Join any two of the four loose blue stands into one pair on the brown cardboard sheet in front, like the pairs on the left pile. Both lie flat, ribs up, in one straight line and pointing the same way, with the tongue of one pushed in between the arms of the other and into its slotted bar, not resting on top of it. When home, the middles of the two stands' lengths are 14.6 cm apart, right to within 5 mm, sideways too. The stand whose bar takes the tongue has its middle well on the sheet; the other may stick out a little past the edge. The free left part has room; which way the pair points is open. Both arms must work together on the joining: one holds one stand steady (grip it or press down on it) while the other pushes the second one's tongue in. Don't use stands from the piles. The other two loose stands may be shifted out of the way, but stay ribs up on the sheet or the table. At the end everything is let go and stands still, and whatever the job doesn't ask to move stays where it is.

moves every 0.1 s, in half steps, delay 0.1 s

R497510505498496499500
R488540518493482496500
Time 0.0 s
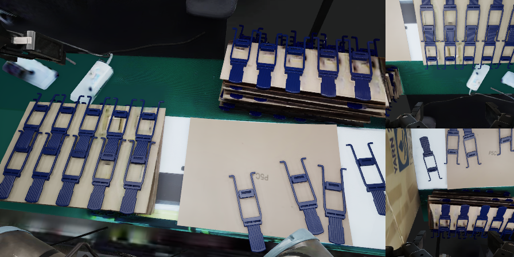C562 R592584314505587549401498514088 L427586335508588547401501514087

R471586536487460490500
R446642557480434487500
R411698570474408481500
R370750570468384475500
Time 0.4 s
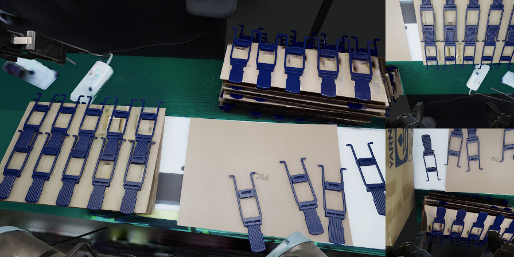C562 R588593318501589545400502499088 L427586335508588547401501514087

R387708551475404479500
R351736534472390476500
R386674516480420482500
R351710497478400478500
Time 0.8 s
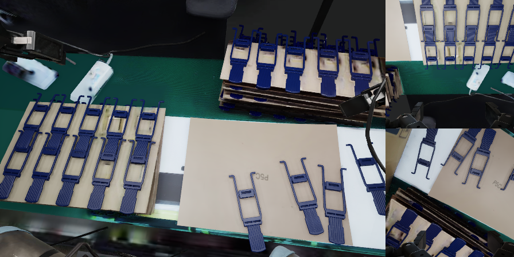C562 R574620325493594533410508456088 L427586335508588547401501514087

R320742466475384475500
R348700464479402479500
R328720430477388476500
R375660440483418481500
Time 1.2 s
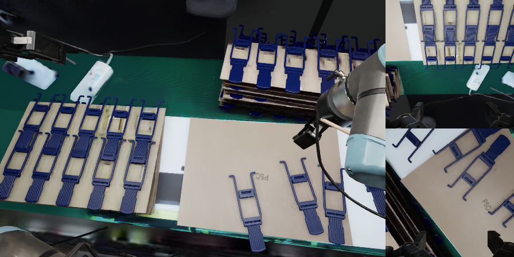C562 R555645324491598520438510422088 L427586335508588547401501514087

R365676409481406480500
R364680383480400478500
R393642400485418482500
R400638387485418482500
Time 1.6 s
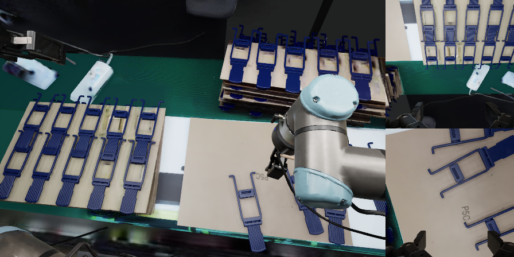C562 R539667314494599509473507404088 L427586335508588547401501514087

R419618391485426485500
R438594406489440487500
R458566431491456491500
R476540457496474495500
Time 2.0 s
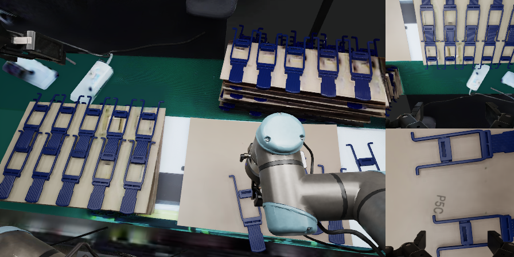C562 R528681301499600502504502400088 L427586335508588547401501514087

R488522477497486498500
R495510488498494499500
R497506494
R499502497
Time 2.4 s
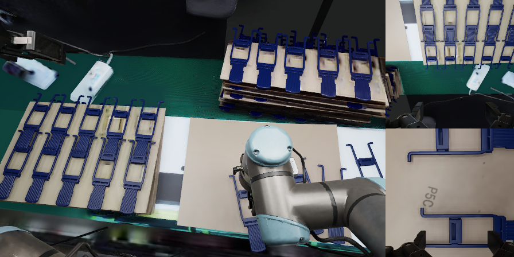C562 R526685298500600500512500401088 L427586335508588547401501514087

hold
hold
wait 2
R499506502500500500460
R499514502500500500460
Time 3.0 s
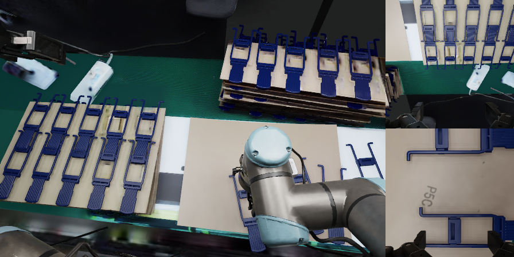C562 R526685297500600500513500401088 L427586335508588547401501514087

R498522503500500500460
R499530502
R499532502500500500463
R500532500500500500477
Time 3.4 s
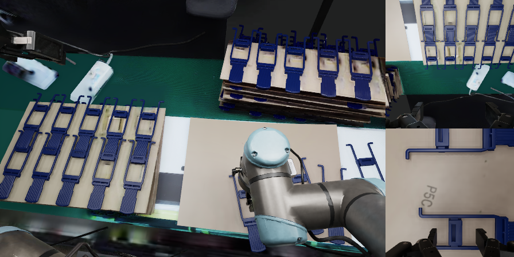C562 R526688298500600500513500401054 L427586335508588547401501514087

R500526500500500500489
R500522500500500500489
R500514500
R500510500
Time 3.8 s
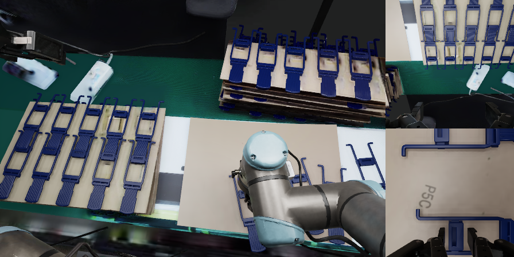C562 R526691298500600500513500401036 L427586335508588547401501514087

R500506500500500500464
R500502500502500501464
R500502500502500501464
hold
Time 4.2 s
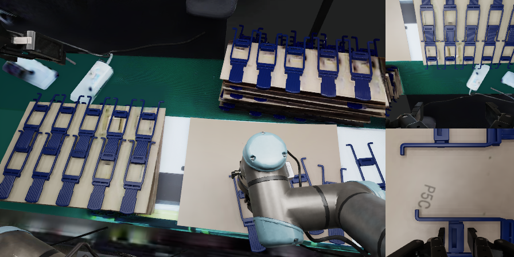C562 R526692298500600500513500401030 L427586335508588547401501514087

R500500500500500500478
R499500502500500500478
R500498500500500500478
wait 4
R500494500
R500488500
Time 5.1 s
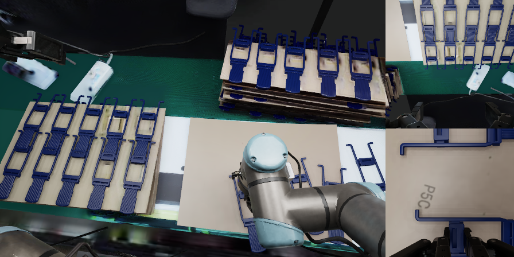C562 R526692297500600500513500401022 L427586335508588547401501514087

R501488503500504500490
R500486504500510500490
R501490507500520500490
R500494509500530500490
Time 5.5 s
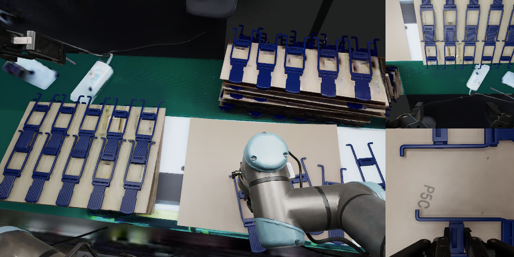C562 R526691297500600500511500401022 L427586335508588547401501514087

R500496512500542500490
R501498514500552500490
R500498516500560500490
R500500516500564500490
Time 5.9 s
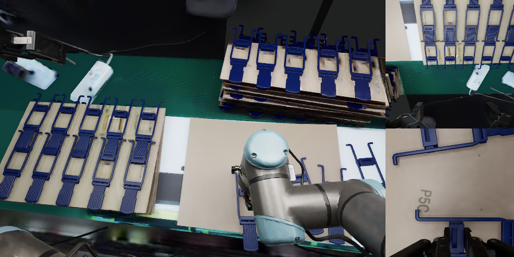C562 R526690298500600500496500400022 L427586335508588547401501514087

R500500516500566500490
R500500516500566500490
R502500517500566500490
R502500517500568500490
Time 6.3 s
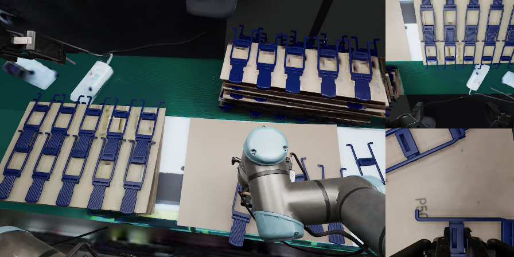C562 R526690300500600500469500405022 L427586335508588547401501514087

R503500515500568500490
R503500515500568500490
R503500515500568500490
R502502517500566500490
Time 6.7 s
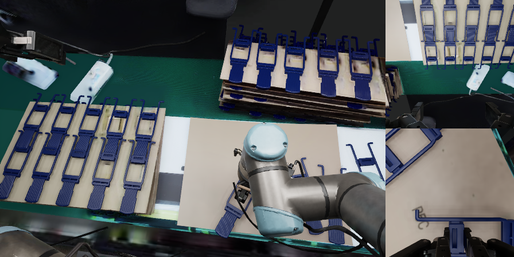C562 R526690302500600500444500417022 L427586335508588547401501514087

R501502514500562500490
R501502514500556500490
R500502512500546500490
R500504512500538500490
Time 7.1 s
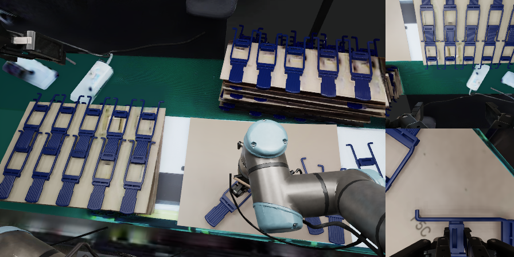C562 R526690303500600500424500435022 L427586335508588547401501514087

R500506509500526500490
R501506507500516500490
R500506504500508500490
R500506504
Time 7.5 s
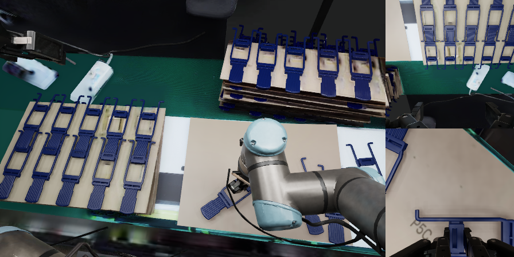C562 R526691304500600500417500445022 L427586335508588547401501514087

R501504503500502500518
R501504503500500500518
R499502502500500500518
R499502502500500500518
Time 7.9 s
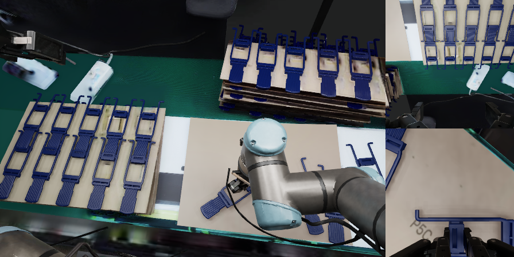C562 R527691304500600500416500446025 L427586335508588547401501514087

R499502502500500500511
hold
hold
hold
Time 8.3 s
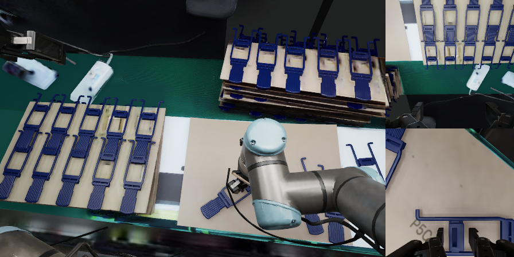C562 R526691304500600500416500446040 L427586335508588547401501514087

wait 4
R500488500
R500478500
R501468498
R500460500
R500458500
R500468500
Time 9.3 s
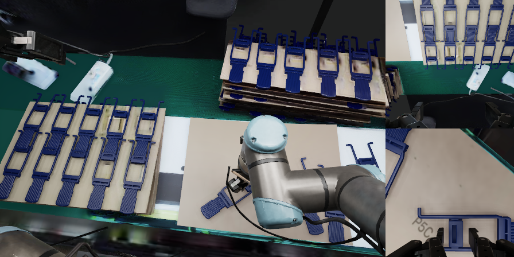C562 R526688304500600500416500446040 L427586335508588547401501514087

R500478500
R501488498
R501494498
R500496500
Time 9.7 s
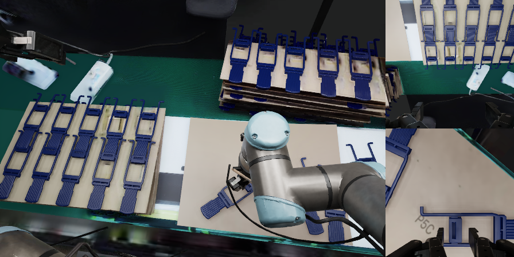C562 R526685304500600500416500446040 L427586335508588547401501514087

hold
hold
hold
hold
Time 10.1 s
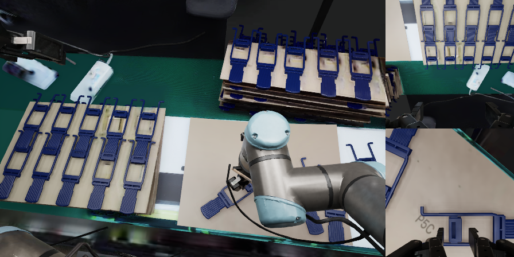C562 R526685304500600500416500446040 L427586335508588547401501514087

hold
R503500499
R506500501500496500500
R514500503500490500500
R522500505500482500500
R532502509500474500500
R541502509500466500500
R549502511500458500500
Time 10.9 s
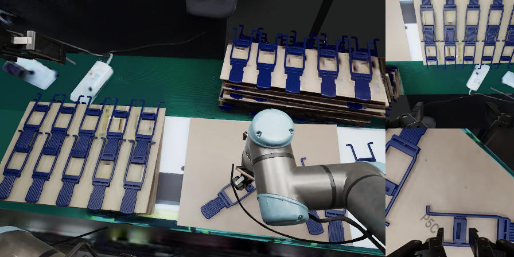C562 R529684305500600500420500440040 L427586335508588547401501514087

R556502511500452500500
R562502512500446500500
R568502510500442500500
R572502510500440500500
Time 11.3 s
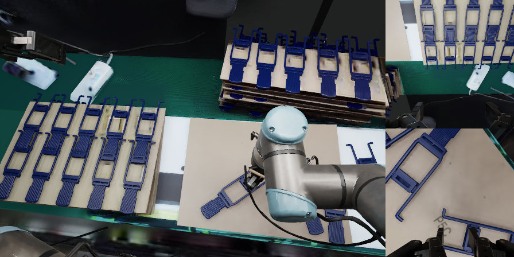C562 R535685307500600500433500426040 L427586335508588547401501514087

R575500510500436500500
R576500508500436500500
R577500506500434500500
R577502502500434500500
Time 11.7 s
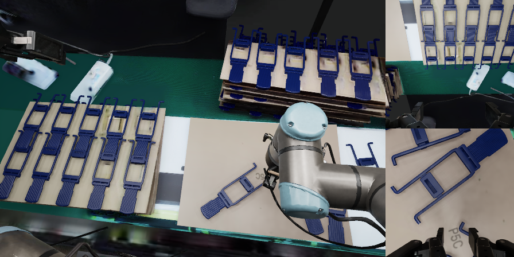C562 R544685309500600500454500411040 L427586335508588547401501514087

R576502499500436500500
R573502497500438500500
R568502497500440500500
R564502497500444500500
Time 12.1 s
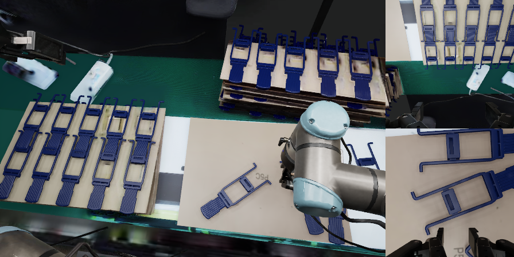C562 R553685309500600500480500402040 L427586335508588547401501514087

R558502495500448500500
R551502494500454500500
R544502495500462500500
R535502494500470500500
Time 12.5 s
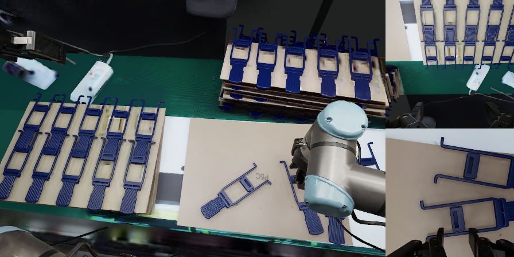C562 R561685309500600500502500400040 L427586335508588547401501514087

R525502496500478500500
R515500497500486500500
R508500498500492500500
R504500497
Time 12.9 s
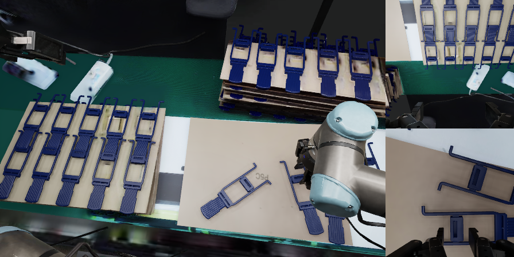C562 R564685308500600500512500401040 L427586335508588547401501514087

hold
hold
hold
hold
